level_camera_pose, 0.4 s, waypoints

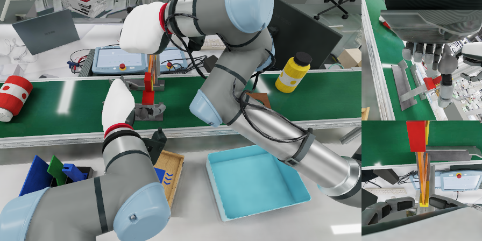R -79 398 517, 9 87 48, -100 8 4, 19, tips -26 102 205, -24 139 208, -33 93 138, -54 91 136, -77 93 132. L -75 451 376, 57 50 66, -76 0 66, 93, tips 5 71 206, 4 186 204, 21 107 130, 41 110 127, 63 116 119. Camera 825, 4 83 56, 100 -5 0
R480599379509587548400508504019t500500500i500500500m500500500r500500500l500500500 L481613344557550566424500566093t500500500i500500500m500500500r500500500l500500500

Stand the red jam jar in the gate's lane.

R511603386509587548400508504026 L481613344557550566424500566102
